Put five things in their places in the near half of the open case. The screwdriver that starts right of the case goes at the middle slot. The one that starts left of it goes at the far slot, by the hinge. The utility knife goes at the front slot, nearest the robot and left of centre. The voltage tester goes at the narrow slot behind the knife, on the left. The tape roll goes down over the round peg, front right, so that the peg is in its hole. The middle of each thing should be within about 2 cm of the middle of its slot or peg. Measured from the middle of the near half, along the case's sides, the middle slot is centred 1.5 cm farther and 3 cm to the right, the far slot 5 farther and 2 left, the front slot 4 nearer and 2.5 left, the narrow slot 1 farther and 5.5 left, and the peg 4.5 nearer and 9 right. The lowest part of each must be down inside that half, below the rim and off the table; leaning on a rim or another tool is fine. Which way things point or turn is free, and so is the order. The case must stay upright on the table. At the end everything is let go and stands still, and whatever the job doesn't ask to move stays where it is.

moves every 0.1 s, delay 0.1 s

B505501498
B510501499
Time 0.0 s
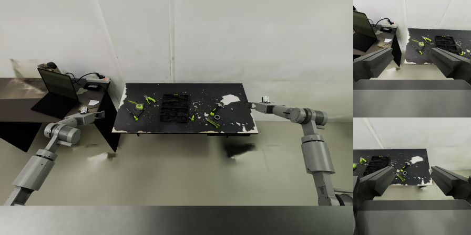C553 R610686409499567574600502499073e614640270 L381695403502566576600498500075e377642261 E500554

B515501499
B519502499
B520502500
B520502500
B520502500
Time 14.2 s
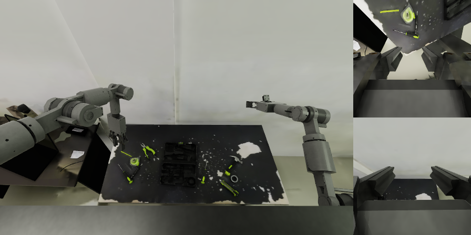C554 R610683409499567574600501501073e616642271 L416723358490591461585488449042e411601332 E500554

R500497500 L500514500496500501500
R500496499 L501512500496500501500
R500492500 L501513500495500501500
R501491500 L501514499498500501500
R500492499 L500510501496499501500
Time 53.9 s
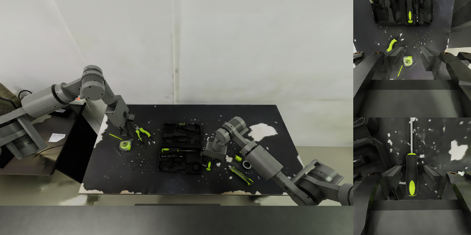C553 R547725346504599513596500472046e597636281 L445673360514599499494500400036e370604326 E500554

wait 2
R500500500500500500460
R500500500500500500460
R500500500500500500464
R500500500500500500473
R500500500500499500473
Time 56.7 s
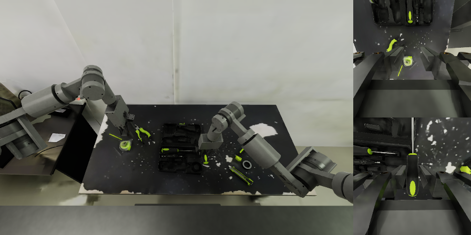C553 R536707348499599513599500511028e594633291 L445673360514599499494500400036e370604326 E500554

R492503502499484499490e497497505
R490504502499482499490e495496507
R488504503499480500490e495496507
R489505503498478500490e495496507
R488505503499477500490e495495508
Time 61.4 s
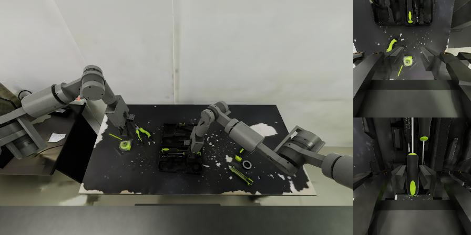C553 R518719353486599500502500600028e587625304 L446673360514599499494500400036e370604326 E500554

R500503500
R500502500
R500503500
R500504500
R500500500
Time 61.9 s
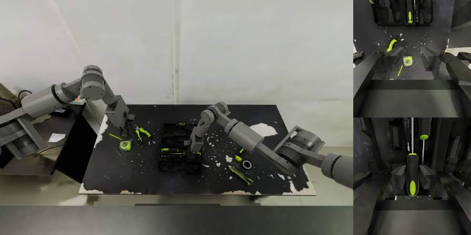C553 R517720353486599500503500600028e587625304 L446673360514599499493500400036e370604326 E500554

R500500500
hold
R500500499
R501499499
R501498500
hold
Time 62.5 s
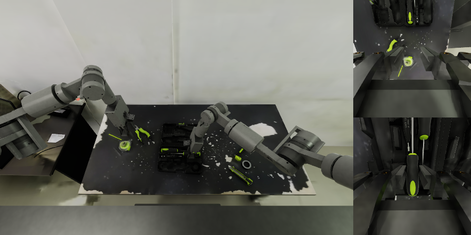C553 R517720353485599500502500600028e587625304 L446673360514599499494500400036e370604326 E500554

hold
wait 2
R500500499500500500514
R500500500500500500510
R500500500500500500509
hold
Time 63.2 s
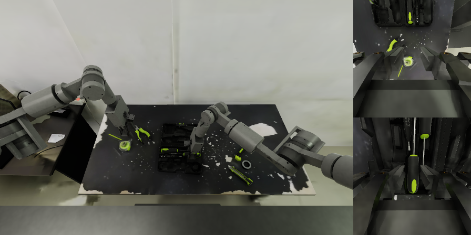C553 R517720353486599500502500600035e587625304 L446673360514599499494500400036e370604326 E500554

hold
hold
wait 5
R500478500
R500456500
R517455495500508500500
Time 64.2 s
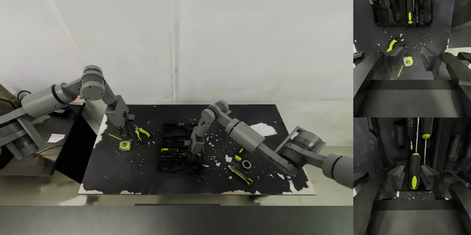C553 R519709352486599500504500600035e590626303 L445673360514599499494500400036e370604326 E500554

R534463487500516500500
R524481491500510500500
R508497496
R500500500
hold
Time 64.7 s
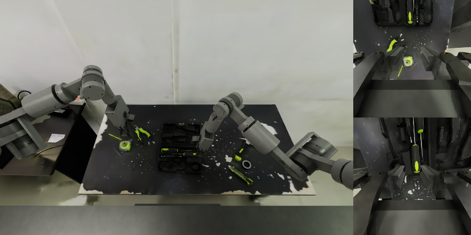C553 R527702348486599501516501599035e597629299 L446673360514599499494500400036e370604326 E500554

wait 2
R505503498500502500500e505502496
R521512492499507501500e518510485
R542521484498514503500e536517469
R562527476497519503500e551520454
R578528470498522501500e559516444
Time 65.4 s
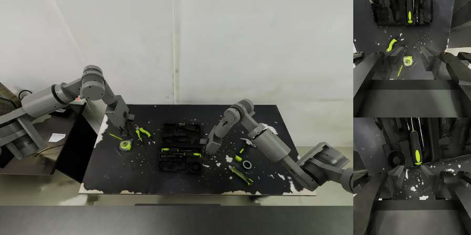C553 R542709343483599502534504594035e610633288 L445673360514599499494500400036e370604326 E500554

R587524466499522499500e562509438
R588516464500520498500e560501437
R580509467501517497500e553494443
R565503472501513496500e542491456
R539500482501508497500e525492473
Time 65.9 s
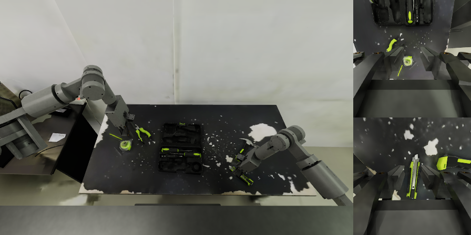C553 R583716326489599508564501577035e635635262 L446673360514599499493500400036e370604326 E500554

R515500493e510496489
R503500498
hold
hold
hold
R498504501500500500519
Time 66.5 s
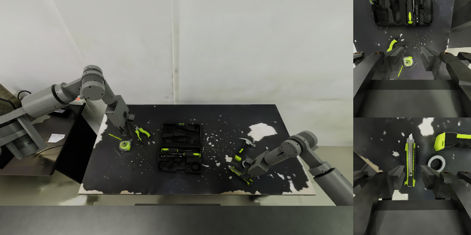C553 R587716325490599509566500575035e640634257 L446673360514599499494500400036e370604326 E500554

R496507500500500500519
R495507500500500500514
R496504500
R497504500
R498506500
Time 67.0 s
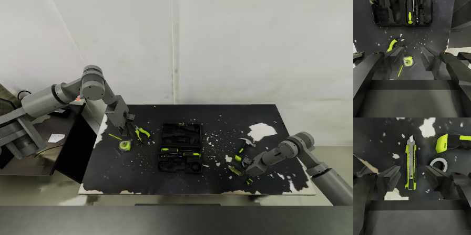C553 R585719325490599509566500575052e639634257 L446673360514599499494500400036e370604326 E500554

R498506500
R498505500
R499505500
R500505500
R500504499
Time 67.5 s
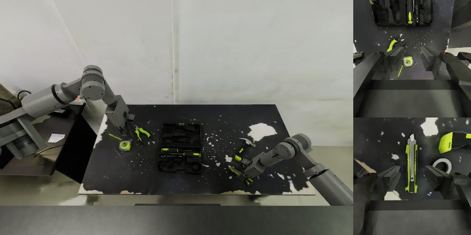C553 R584722325490599509567500575052e638635256 L446673360514599499494500400036e370604326 E500554

R500503499
R500503500
R500503500
R500502500
R500502500
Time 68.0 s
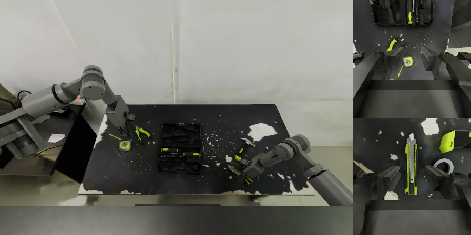C553 R584723326489599510567500575052e638635256 L446673360514599499494500400036e370604326 E500554

R500504500
R499504500
R500503500
R500503500
R500503500
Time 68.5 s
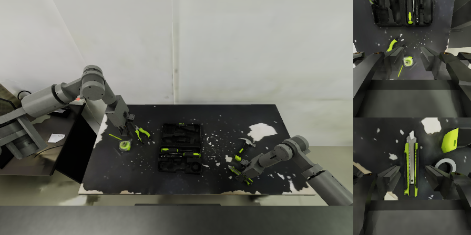C553 R584725326489599509567500575052e638635256 L446673360514599499494500400036e370604326 E500554

R500503500
R500502500
hold
hold
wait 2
R500500500500500500460
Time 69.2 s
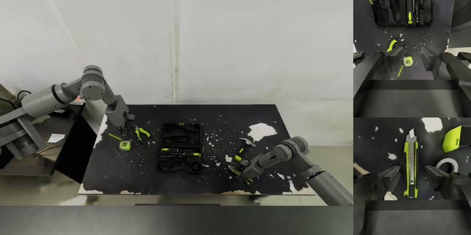C553 R584726326489599509567500575052e637635256 L446673360514599499494500400036e370604326 E500554

R500500500500500500460
R500500500500500500460
R500500500500500500472
R500500500500500500472
R500500500500500500472
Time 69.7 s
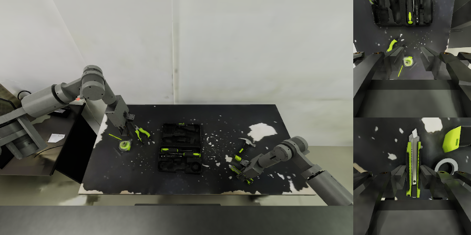C553 R584726326489599510567500575029e637635257 L446673360514599499494500400036e370604326 E500554

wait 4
R500477500
R500454500
R489460502500492500490
R477475503500483500490
R472478504500481501490
R473479505500482501490
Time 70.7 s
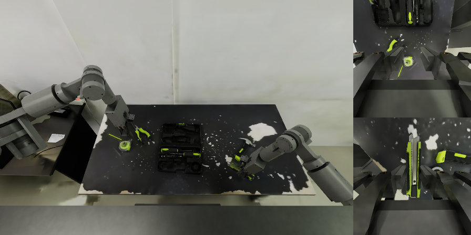C553 R577709326488599507551501586029e637635264 L446673360514599499494500400036e370604326 E500554

R484488504500490500490
R496497502
hold
hold
R496501501e497500502
R483505504499498501490e488502508
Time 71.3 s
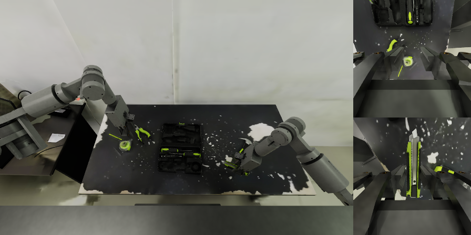C553 R572706327487599506542500591029e632635271 L446673360514599499494500400036e370604326 E500554

R466509508498497503490e476504514
R450511513498496504490e465504521
R438513514498493504490e457503526
R429513513498491503490e450499530
R425511511499491502490e445495531
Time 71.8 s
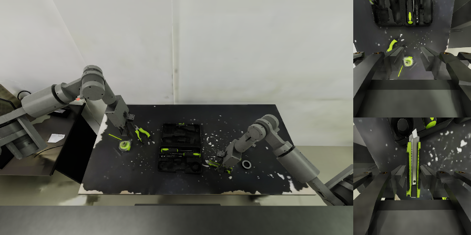C553 R546713332481598500533507594029e615636281 L446673360514599499494500400036e370604326 E500554

R422507510500489502490e442491530
R425504508501487501490e442486529
R431502506502487499490e443482526
R441500504503488498490e448480522
R450499503503489497490e454480517
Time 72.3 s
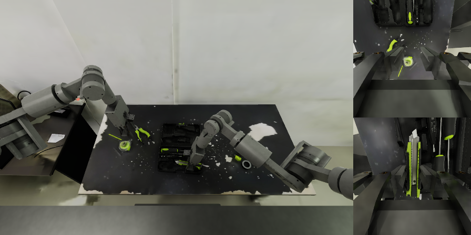C553 R509716336482598497512505599029e588630294 L446673360514599499494500400036e370604326 E500554

R462497504503491497490e462481513
R473497503503493498490e473486508
R485498502502495499490e485492504
R494499501e494497502
hold
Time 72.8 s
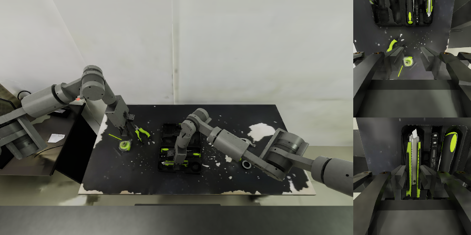C553 R497716337486599499501501600029e575624299 L446673360514599499494500400036e370604326 E500554

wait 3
R500501500
R500503500
R501502500
R500502500
R500503500500499500490
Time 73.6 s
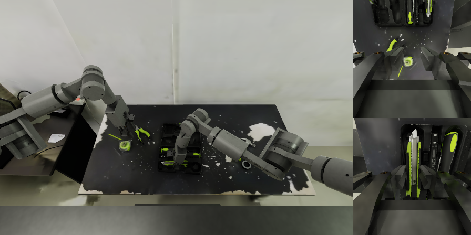C553 R497717337486599499501501600029e574623300 L446673360514599499494500400036e370604326 E500554

R500502500e503498507
R500503500e504498507
R500503502
R501502500
R500502500
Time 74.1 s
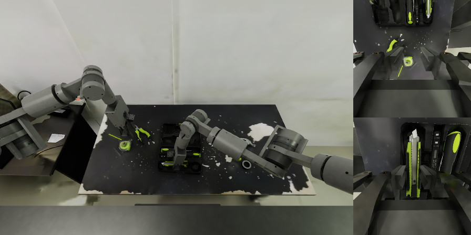C553 R497718337486599499499501600029e575623301 L446673360514599499494500400036e370604326 E500554

R500503500
R500502500
hold
Re502498505
Re502498505
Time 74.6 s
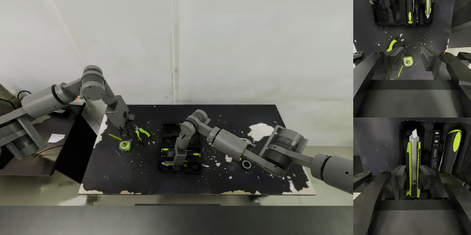C553 R497719336486599499499501600029e575623301 L446673360514599499494500400036e370604326 E500554

hold
hold
hold
hold
R500502500
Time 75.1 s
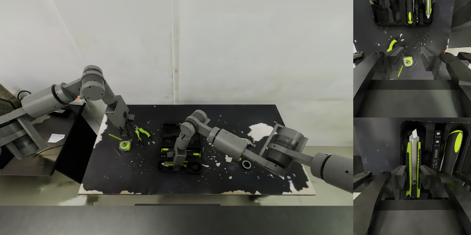C553 R497719337486599499499501600029e575622302 L446673360514599499494500400036e370604326 E500554

R500503501
R500503500
R500503500500501500490
R500502500
hold
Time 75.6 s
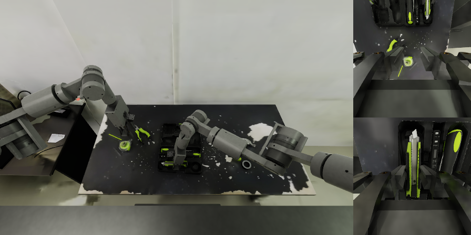C553 R497720338485599500501501600029e575622302 L446673360514599499494500400036e370604326 E500554

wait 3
R500500500500500500514
R500500500500500500510
R500500500500500500509
hold
hold
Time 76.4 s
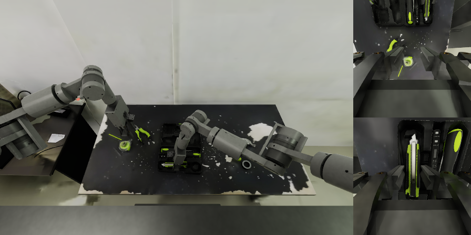C553 R497720338485599500501500600036e575622302 L446673360514599499494500400036e370604326 E500554

hold
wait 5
R500477500500500500524
R500454500500500500524
R516458502500505500518
R531470502500510500505
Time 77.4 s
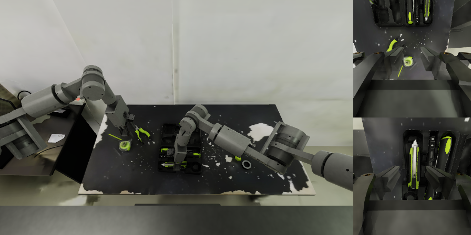C553 R501705338485599500505501600058e581623303 L445673359514599499494500400036e370604326 E500554

R537473502500512500500
R537474502500512500500
R522485502500506500500e519503504
R506498500e506499505
hold
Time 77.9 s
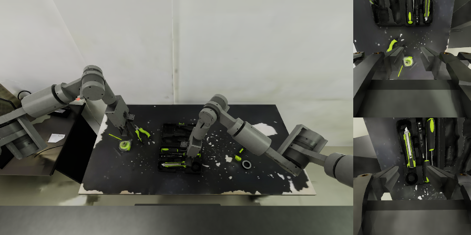C553 R513697338486599502518501598058e592627304 L446673360514599499493500400036e370604326 E500554

hold
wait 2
R515506503499503500500e511504497
R558522509496510499500e541513487
R613537513494518497500e575519472
R658542511495522494500e599516458
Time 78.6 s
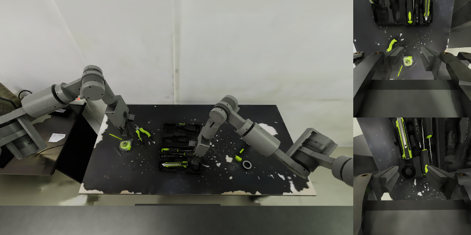C553 R536705342487599499531505595058e606629299 L445673359514599499494500400036e370604326 E500554

R602524503498513495500e562507472
R603515499500512493500e559498472
R627510498501513492500e571493464
R609507495500510492500e557490470
R543501496500504496500e522495487
